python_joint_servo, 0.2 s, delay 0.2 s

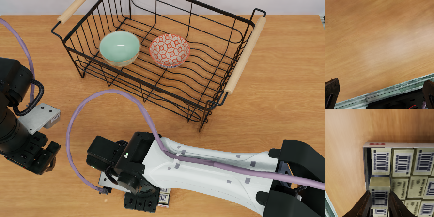R joints 65 113 81 -56 1 -16, 159 30 42, 2 2 -100, 99 -15 2, 19. L joints -10 78 64 -76 0 14, 213 266 135, -2 1 -100, -42 -91 0, 92. Camera 0 -9 721, 49 0 -87, 0 -100 0
right.servo_j([1.142, 1.978, 1.414, -0.980, 0.022, -0.287])
right.gripper.move(0.019)
left.servo_j([-0.178, 1.368, 1.109, -1.326, 0.001, 0.252])
left.gripper.move(0.092)

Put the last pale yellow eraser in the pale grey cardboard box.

right.servo_j([1.143, 1.968, 1.406, -0.976, 0.022, -0.286])
right.gripper.move(0.012)
